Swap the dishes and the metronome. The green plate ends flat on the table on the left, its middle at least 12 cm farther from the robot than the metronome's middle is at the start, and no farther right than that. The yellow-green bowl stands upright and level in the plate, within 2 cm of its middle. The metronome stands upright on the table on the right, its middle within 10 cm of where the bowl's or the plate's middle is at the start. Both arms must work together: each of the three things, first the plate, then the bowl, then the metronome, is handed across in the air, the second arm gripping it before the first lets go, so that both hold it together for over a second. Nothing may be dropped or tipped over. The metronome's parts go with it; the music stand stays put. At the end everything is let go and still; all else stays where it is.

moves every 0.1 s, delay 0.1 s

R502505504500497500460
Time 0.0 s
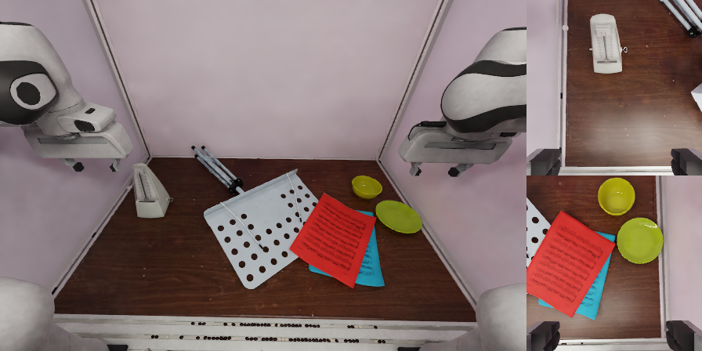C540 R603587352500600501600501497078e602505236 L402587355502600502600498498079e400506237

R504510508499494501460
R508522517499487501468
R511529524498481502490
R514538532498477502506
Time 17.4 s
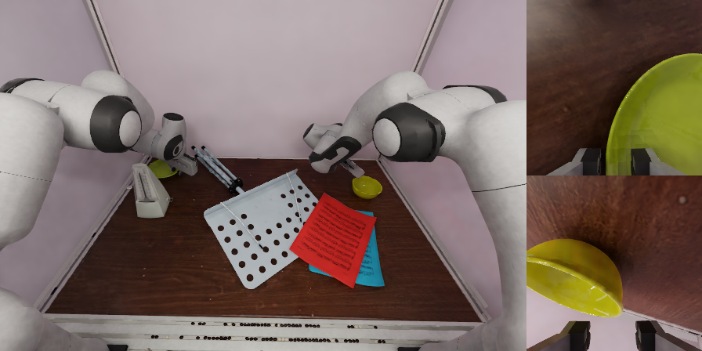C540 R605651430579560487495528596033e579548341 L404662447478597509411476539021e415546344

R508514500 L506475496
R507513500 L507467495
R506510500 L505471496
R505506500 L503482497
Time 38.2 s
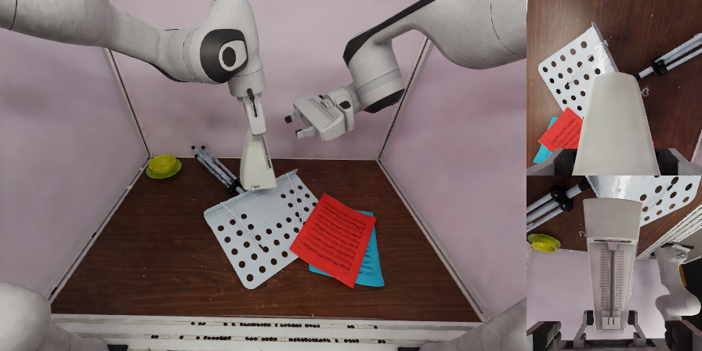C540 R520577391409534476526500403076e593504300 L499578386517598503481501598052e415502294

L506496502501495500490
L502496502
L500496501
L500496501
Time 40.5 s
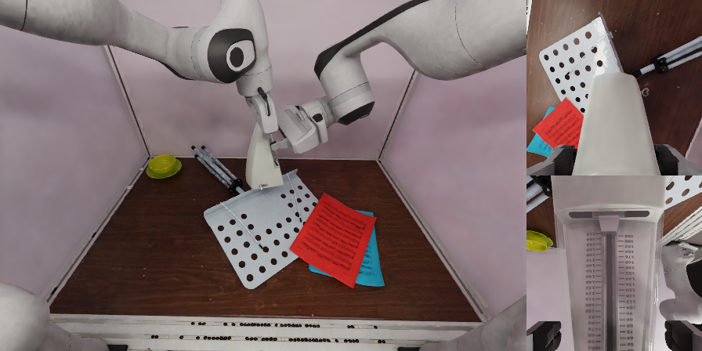C540 R502584386409535476526500403076e587506302 L502577386517598505474500597052e416503295

R493502499
R498501500500500500478
R499500500500500500478
R499500500500500500490
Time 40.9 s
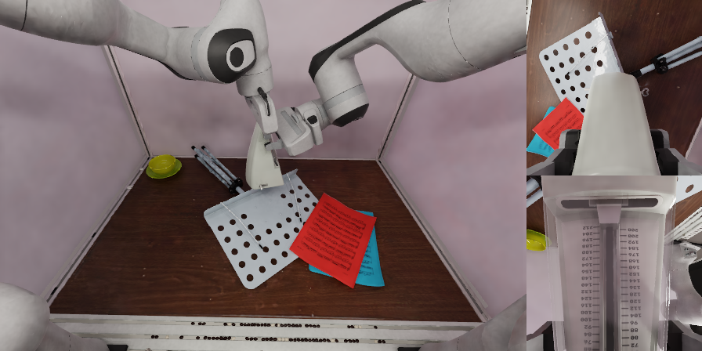C540 R500584386409535476526500403063e586507302 L502577386517598505474500597052e416503295

R500500500500500500494
R500500500500500500494
R500500499500500500494
R500500499500500500504
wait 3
R500500500500500500490
hold
hold
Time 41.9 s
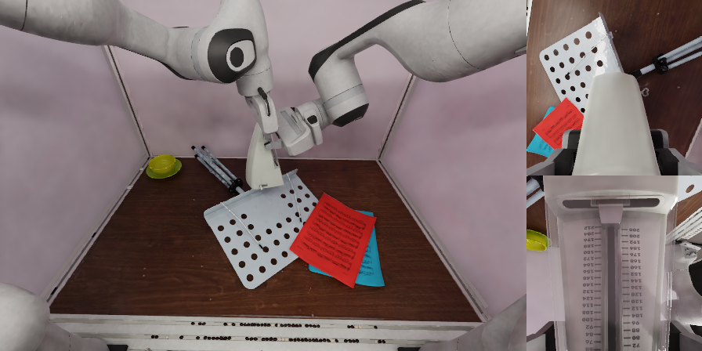C540 R500584386409535476526500403062e586507302 L502577386517598505474500597052e416503295

hold
hold
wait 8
L500500500500500500527
L500500500500500500527
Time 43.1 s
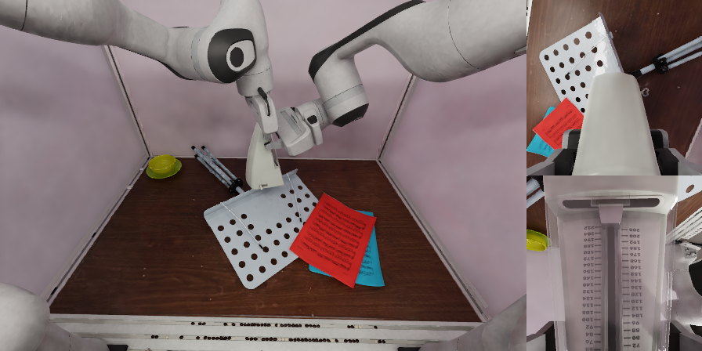C540 R500584386409535476526500403062e586507302 L502577386517598505474500597052e416503295

L500500500500500500526
R500498502 L500503497499500501506
R500497502 L500502498
hold
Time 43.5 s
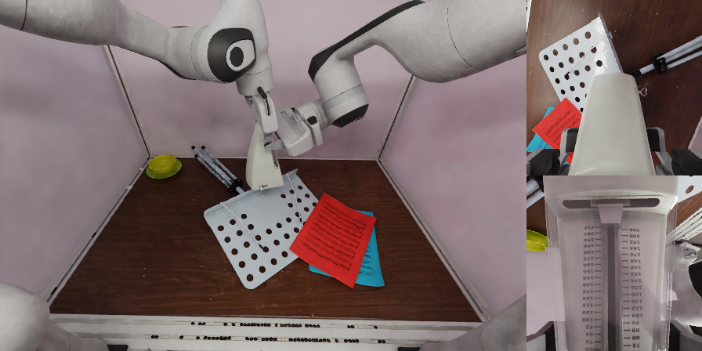C540 R500584386409535476526500403062e586507302 L502577387517598505474500597077e416503295

hold
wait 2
L497496499
R501499500 L493493498
R510500501500494500490 L482486494499500501500
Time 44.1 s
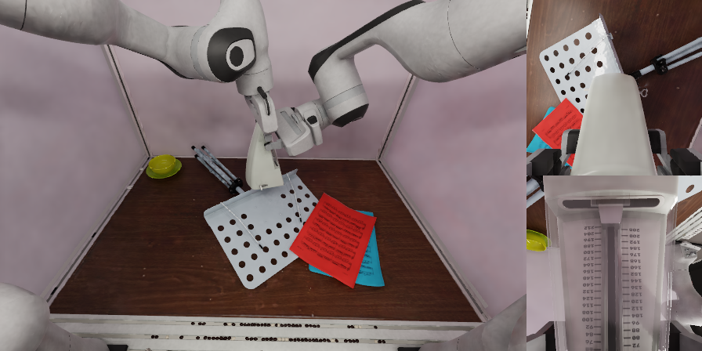C540 R500584386409535476526500403062e586507303 L501576387516599505474500597077e415502293

R519501502500488500490 L474483491499500502500
R535502506500479500490 L463484488499500505500
R544503507500474500490 L459488486498501507500
R551502508499469500490 L460494487497500508500
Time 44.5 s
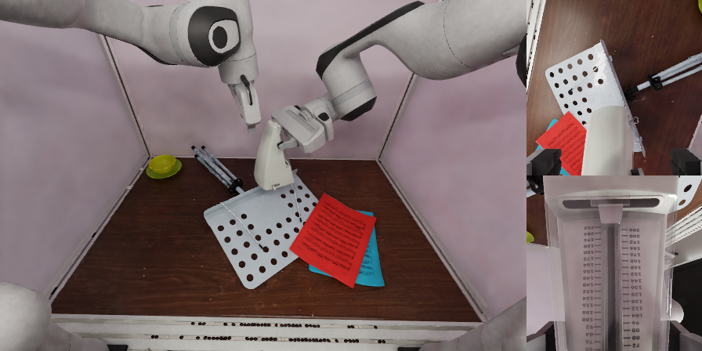C540 R510584386417534457546501411062e587510309 L489570383510599503474500597077e413500286

R554502509500467500490 L464496489497500507500
R554503509500466499490 L475499492498501506500
R554503509500466499490 L484499495499500504500
R554502508500466499490 L494500498
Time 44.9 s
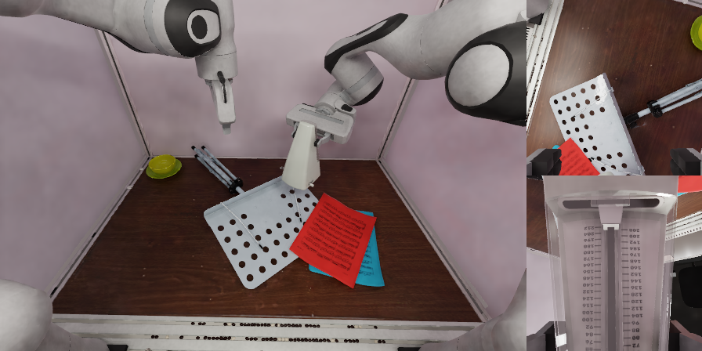C540 R537586388451534420585501448062e588524327 L476568379500600500474500597077e412499279

R555503509500466499490 L498501499
R557508510500467499490
R558513510500466500490
R559519510500466500490
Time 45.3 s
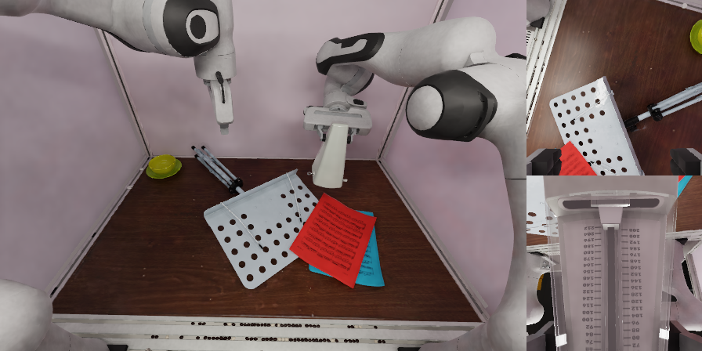C540 R558588391489534407599500488062e588537338 L475568379499600499474500596077e412499279

R560522510500466499490
R560523510500466499490
R561523509500465500490
R561523508500465500490
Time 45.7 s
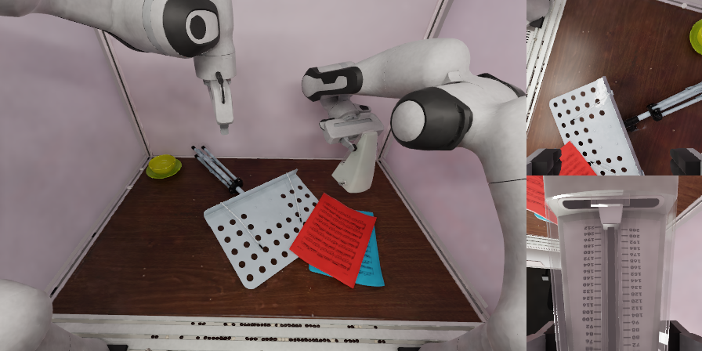C540 R586598396540535415591500542062e587541340 L475568379499600500474500597077e412499279

R563523507500466500490
R559527507499470500490
R556531506499473500490
R545538505500480499490
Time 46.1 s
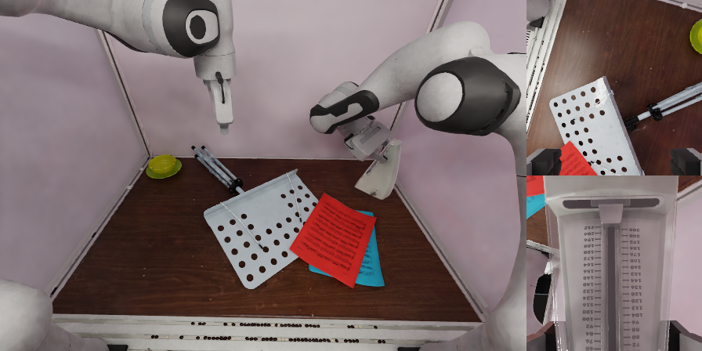C540 R608608399569535437567500574062e589532335 L475568379500600500474500597077e412499279

R536541504500487500490
R523539504499494500490
R515535504
R505522503
